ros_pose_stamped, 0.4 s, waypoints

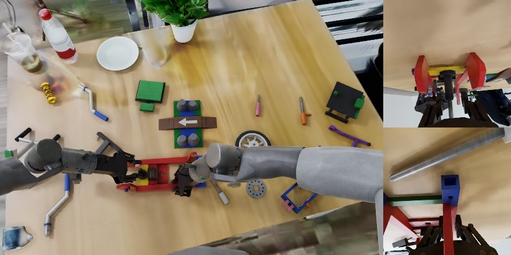R 336 94 17, -8 49 -87, -99 -17 0, 16. L 362 202 62, 18 -70 -69, 97 23 1, 31. Camera 123 25 878, 43 4 -90, 10 -100 0
right_pose: {position: {x: 0.3359, y: 0.0938, z: 0.0171}, orientation: {x: -0.739, y: 0.623, z: 0.197, w: 0.166}}
right_gripper: {position: 0.0160}
left_pose: {position: {x: 0.3621, y: 0.2024, z: 0.0618}, orientation: {x: 0.571, y: 0.721, z: -0.238, w: 0.311}}
left_gripper: {position: 0.0311}

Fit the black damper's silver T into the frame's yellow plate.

right_pose: {position: {x: 0.3358, y: 0.0940, z: 0.0171}, orientation: {x: -0.739, y: 0.622, z: 0.197, w: 0.166}}
right_gripper: {position: 0.0000}
left_pose: {position: {x: 0.3512, y: 0.2374, z: 0.0964}, orientation: {x: 0.572, y: 0.721, z: -0.239, w: 0.308}}
left_gripper: {position: 0.0320}
